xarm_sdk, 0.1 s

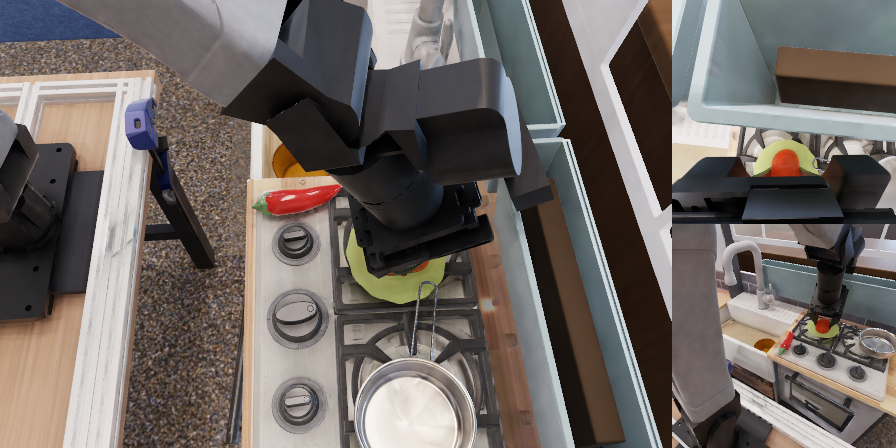R 369 -64 40, 44 5 -89, 10 -100 -1, 36. Camera 299 -272 506, 3 45 -89, 100 -7 0
arm.set_servo_cartesian([368.9, -64.2, 39.6, -179.3, -26.6, 5.4])
arm.set_gripper_position(416)

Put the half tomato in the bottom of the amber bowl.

arm.set_servo_cartesian([361.3, -62.1, 64.7, -179.3, -26.4, 5.2])
arm.set_gripper_position(292)
